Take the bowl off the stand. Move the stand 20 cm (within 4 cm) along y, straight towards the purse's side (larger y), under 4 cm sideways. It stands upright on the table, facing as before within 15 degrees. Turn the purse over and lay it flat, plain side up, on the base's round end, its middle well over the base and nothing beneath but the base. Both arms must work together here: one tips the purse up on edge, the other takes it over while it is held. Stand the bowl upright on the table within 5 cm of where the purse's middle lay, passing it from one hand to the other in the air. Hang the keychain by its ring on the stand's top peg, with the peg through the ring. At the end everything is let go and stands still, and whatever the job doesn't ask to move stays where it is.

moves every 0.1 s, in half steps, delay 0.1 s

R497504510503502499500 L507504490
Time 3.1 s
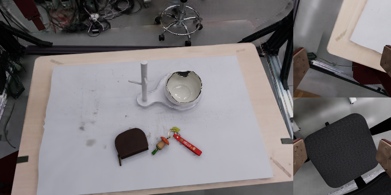C564 R507633206521597515591486462074e471619157 L408632387500600500547500411074e363614386

R492508514504504497500 L513510480496500498500
R487516529507510495500 L533518459491500495500
R482524542511514492500 L549526442490502493500e507504488
R474532557515516490500 L563532425489502492500e510506481
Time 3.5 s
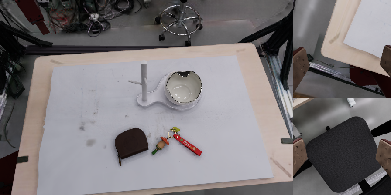C564 R505636211525595518589485456074e467622158 L414634381504600497546496411074e365615384

R470536565517518489500 L569536414487502491500
R467538575520518488500 L575538406485504490500
R465540579520520488500 L577538407485502490500
R464542580520522488500e396526521 L577538407486502488500
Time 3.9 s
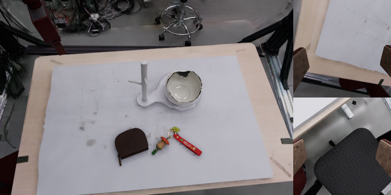C564 R499644229538588528578485440074e449629162 L432642362512598486543482411074e369617376

R463542582521522486500e394520520 L576538409488502489500
R461542581521522486500 L574538408487502491500
R462544580521522486500 L575538406485502490500
R462542580520522488500 L577538407485502490500
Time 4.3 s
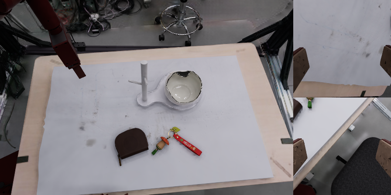C564 R491653247552578534565489424074e429632167 L448649343520595477540470413074e374619366

R462542580518520487500 L576536409485502490500
R466538577518520487500 L574536408486502488500
R467536571518518487500 L575538406488502489500
R472530560515514490500 L575538406487502491500
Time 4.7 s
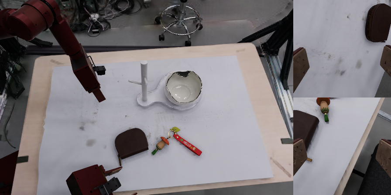C564 R485661263565568535551497414074e414631173 L465657324528590467535459416074e380618357

R477526551512512490500 L575534406485504490500e535484473
R484518534508510493500 L566530419487502491500e531482485
R489512521505506496500 L555528434490502493500
R495506509 L535518451494502494500
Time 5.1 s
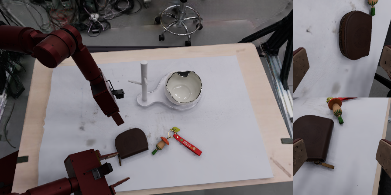C564 R481665272570562535544501410074e408630178 L480664308533585459531449419074e386615351

L520512467
L508508484e506494510
R502500496 L499504493e501496514
R502500496 L496504500
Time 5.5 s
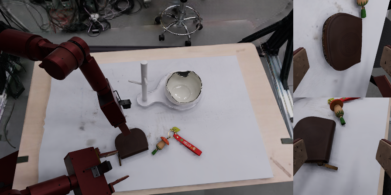C564 R481665272571562535544501410074e407630179 L483665303534584458529448420074e389614349

L497504496
L497504496
L496504495
L496502498
hold
R509506500500498500500 L500510504498500499489
R518512500501496498500 L498516508498500499489
R539524498502490496500 L496522512500500500481
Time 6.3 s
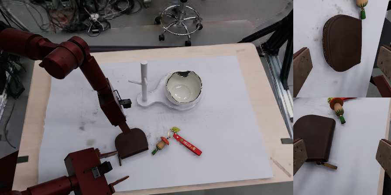C564 R482666272570561536545501411074e410630177 L483666304535584457529447420065e388614351

R558532497503486495500 L497524514500500500484e496498525
R570540497501484494500 L497526514500498500481e496498529
R572546500501484494500 L495526518500498500484
R553542503502492496500 L496526516499500502480
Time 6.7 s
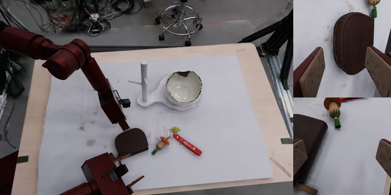C564 R495675272568558545555500417074e421632173 L482671307535583457529447420037e387614354

R530536507 L497526514499500502484
R510524510 L499524511498500499482
R503516511 L498526508498500499486
R501508507 L501528498500498500492e502496508
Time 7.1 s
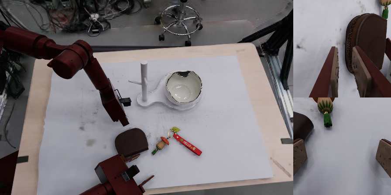C564 R499681273568558545556500417074e426633172 L482676310535583457529446421009e386614355

L504528488e510492503
L507518483500500500496
L508508477
L509498475
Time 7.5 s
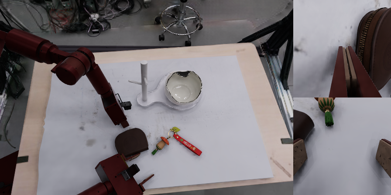C564 R499681274568558545556500417074e426633173 L483681307535583457530446421000e387614355

L507492479496500498500
L504478488485500494509
L499468497475500491509e483506536
L500470500467500489519e475508539
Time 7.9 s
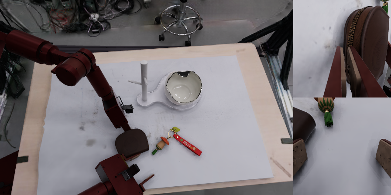C564 R499681274568558545556500417074e426633173 L484676304538577449528438427007e386614355

L500476500464500487515
L502480492456498485510
L504482484450498483507
L509484475448498483505
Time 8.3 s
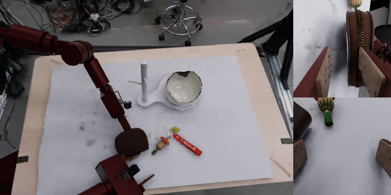C564 R499681274568558545556500417074e426633173 L485672303546553428517416449028e384616357

L510484469446498482500
L509480471461498488512
L511474474478498495512
L508476481492500498517
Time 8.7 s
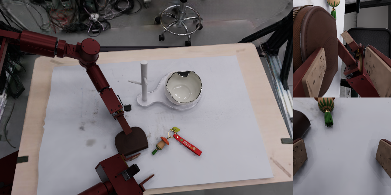C564 R499681274568558545556500417074e426633173 L487669298551527418509404474041e386615353

L504478484500500500514
L504492484521502507500
L501504485537502515500e480502533
L501508485549502515500e498488542
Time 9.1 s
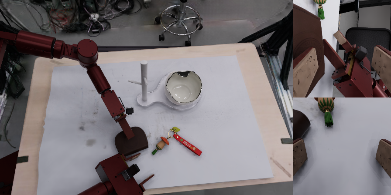C564 R499681274568558545556500417074e426633173 L488666293548539422516408463055e386615354

L500512484554502518500
L502508488552502514493
L504508493546502511493
L501508498532502508483
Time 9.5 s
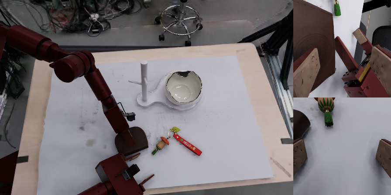C564 R499681274568558545556500417074e426633173 L488669292541571442527430434050e390610358

L499506502520502506485
L496510507513500505481
L495510509512500504484
L494510506512500504483e515484506
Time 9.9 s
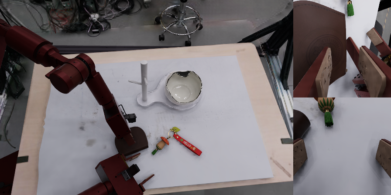C564 R499681274568558545556500417074e426633173 L487671293538579451529440426022e394607356

L497508505510502503487e517482507
L500504504506502501500
hold
hold
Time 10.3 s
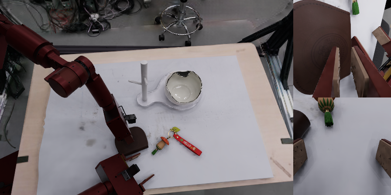C564 R499681274568558545556500417074e426633173 L487672293536581454529443423010e396605357

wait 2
R499500502 L495500513
R498500504 L492502528
R497500505 L485506558504500502500
R497500505 L478508579
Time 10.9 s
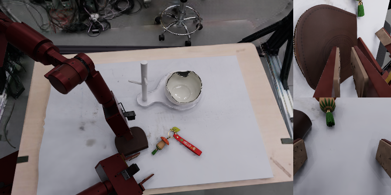C564 R499681274568558546556500417074e426633174 L485672299536582455529445422010e394606361

R499500506 L480518576504500502490
R499498506 L484524564504500502490
L492534532
L497544505
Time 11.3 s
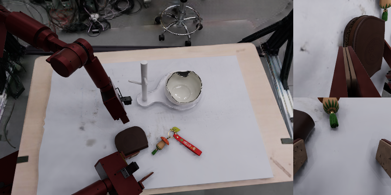C564 R499681276568558546556500417074e426633174 L482677313535583457530447421000e391607367

L502528488
L505510482
L505502487
L502500496
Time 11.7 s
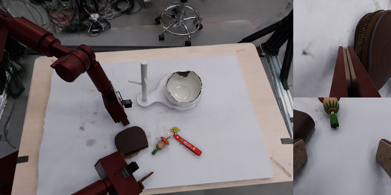C564 R499681276568558546556500417074e426633175 L483681310535583457530447421000e391608365

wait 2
L500500496
L501500494
L502500496
L502500496
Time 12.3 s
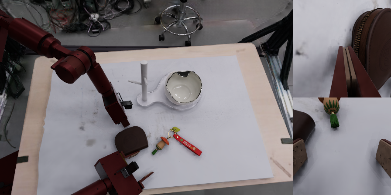C564 R499681276568558546556500417074e426633175 L483681309535583457529447421000e391607364

L500500496
L501500494
hold
L502500496
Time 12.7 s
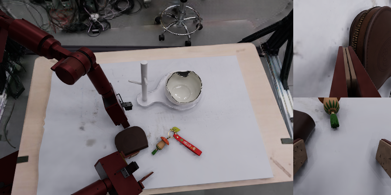C564 R499681276568558546556500417074e426633175 L483681308534583457529447421000e391607363

hold
L502500496502502501500
hold
L502498496
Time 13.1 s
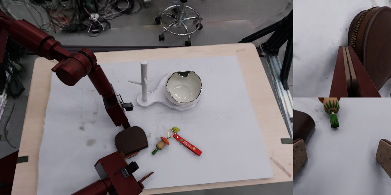C564 R499681276568558546556500417074e426633175 L483681307534584457529447420000e392607363

L502500496
L503500495
hold
L500500496
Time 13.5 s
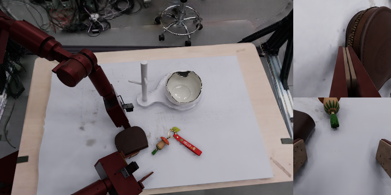C564 R499681276568558546556500417074e426633175 L484681307534584457529447420000e393607362

L500500496e506492506
L500500496e506492506
hold
L502500496
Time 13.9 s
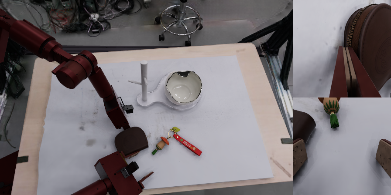C564 R499681276568558546556500417074e426633175 L483681306534584457529448420000e394606362

L502500496
L502500496
hold
hold
hold
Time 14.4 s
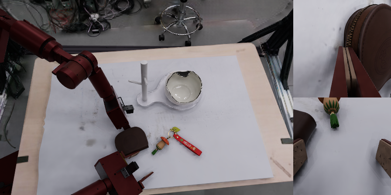C564 R499681276568558546556500417074e426633175 L484681305534584457529448420000e394606362

hold
L502498496498496504500
L503498495495492509500
L502490492491494504500
L502480492489496499500
L502478496485498494514
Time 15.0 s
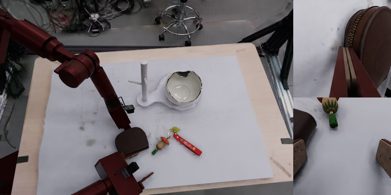C564 R499681275568558545555500417074e426633175 L484680305533583456534446423000e394605362

L502480496480500491508
L501486498481498492500
L501490498487498495500
L500494500
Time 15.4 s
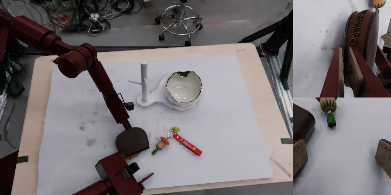C564 R499681275568558545555500417073e426633175 L485676304538575445531434431005e391607365

hold
hold
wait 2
L501500498495500497508
L501498498489500494508
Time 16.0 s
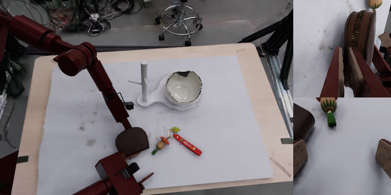C564 R499681275568558545555500417073e426633174 L485676305538573444530433432010e389609365

L503494495476500490514
L503490490466500484512
L503486486458496485509
L505484482456496485506
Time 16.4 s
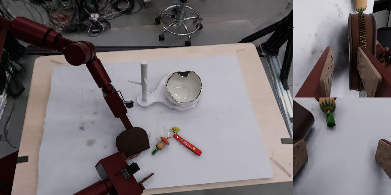C564 R499681275568558545555500416072e426633174 L486673303546554430521416449026e387611363

L509482475456498485505
L510478469458500485500
L510472469472500489513
L507472474484500496512
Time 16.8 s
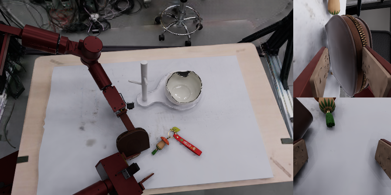C564 R499681275568558545555500417072e426633174 L488668298551527418511404475040e389612356

L504480484498500499517
L504480488504500502514
L502492488522500510500
L502506488541500517500
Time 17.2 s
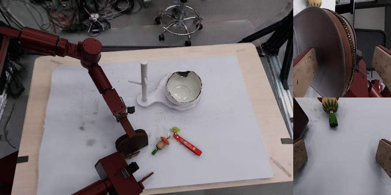C564 R499681275568558545556500417073e426633175 L489665294550534420516406470057e389612357

L501510485550502517500
L504510488551502518500
L505508491548504517491
L506508494543504514491e556446496
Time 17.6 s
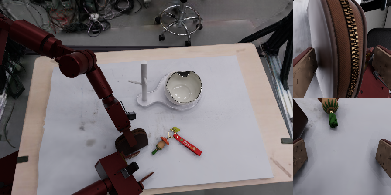C564 R499681275568558545556500417073e426633175 L489668291542563435528422444054e392608362

L502506501529502509483e540462494
L499506506520502506485
L498508508515502506481
L498510508513502505484
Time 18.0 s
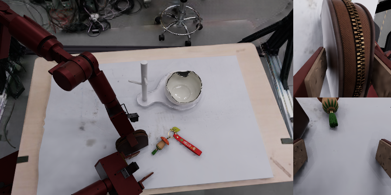C564 R499681275568558545556500417073e426633175 L489670292536578449533438428028e400600361

L498508508512500504482
L496508507510500503485
L497506505506500501489
L499502502502500501490
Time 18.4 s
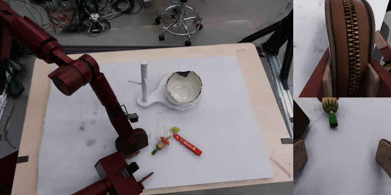C564 R499681275568558545556500417073e426633175 L488671294534582455534444424018e401599360

L500500500500500500492
L500500500500500500492
L502500501500500500492
R491496495
R484490492
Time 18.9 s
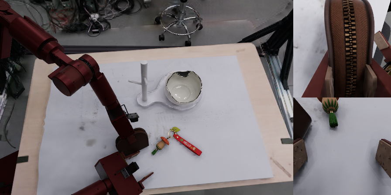C564 R499681275568558545556500417073e424633174 L488671294534582455534444424018e401598360

R469480486
R457472479
R447470476 L498500499504500502490
R442468476498500499500 L494498499509500505490
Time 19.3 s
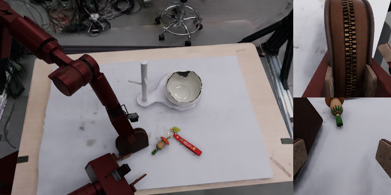C564 R490675272568557546556501417073e418632171 L488671293534583455534445424018e403597359

R440470489497502494500 L489494494520502509490
R440472502494506490500 L487494495530502512490
R441480525491510484500 L485492494532500512490
R445486543489512478500 L487490495529500513490e539454453
